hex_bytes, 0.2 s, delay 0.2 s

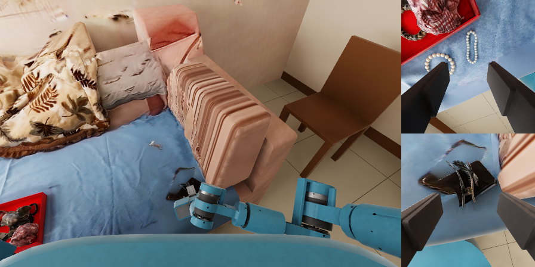R -21 748 334, -11 81 58, 94 -10 32, 59. L -647 770 128, -2 100 -1, 100 2 -7, 42. Base. Camera 859, 1 74 68, 100 -1 0

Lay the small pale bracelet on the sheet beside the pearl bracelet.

8008008008008008003028008008008008008006A68008007FD
